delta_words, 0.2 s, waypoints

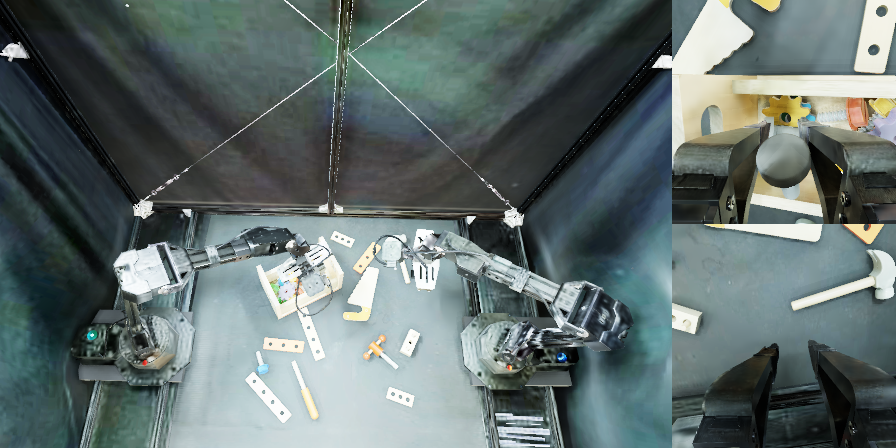R 253 1060 401, -11 99 9, 8 -8 99, 22. L -10 1139 412, 32 94 -10, -85 24 -46, 20. Camera 1227, 4 89 45, 100 -4 0

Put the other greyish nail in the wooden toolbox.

R right 0 tipaway 0 open 1 L left 1 down 11 ccw 1 close 20
